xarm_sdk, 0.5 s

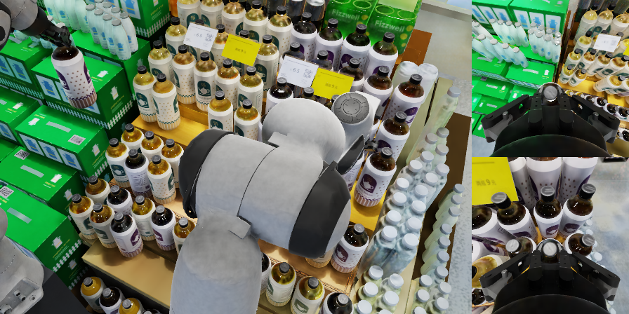R 699 -370 227, 57 -5 -82, -10 -100 0, 29. L 497 434 425, 56 14 -82, 25 -97 0, 28. Camera -91 -405 996, 58 30 -76, 46 -89 1
right.set_servo_cartesian([699.4, -370.2, 226.8, -179.9, -34.7, -5.6])
right.set_gripper_position(289)
left.set_servo_cartesian([497.1, 434.5, 425.0, -179.8, -35.0, 14.2])
left.set_gripper_position(281)

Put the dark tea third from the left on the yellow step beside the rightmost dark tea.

right.set_servo_cartesian([706.9, -371.7, 213.3, -179.8, -35.0, -5.7])
right.set_gripper_position(3)
left.set_gripper_position(0)
